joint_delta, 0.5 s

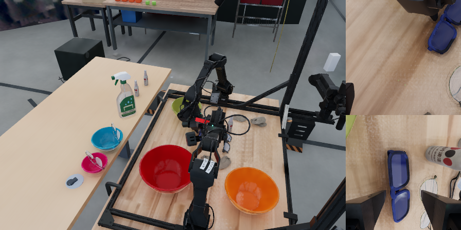R joints -24 118 75 -55 -20 -23, 78 -131 29, -37 3 -93, -93 2 37, 57. L joints 0 89 58 -17 -21 -22, 58 48 157, 36 -62 -70, -87 -49 -1, 79. Camera -33 887 981, 21 -74 -64, -96 -27 0

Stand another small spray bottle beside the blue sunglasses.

R499477526450500500501
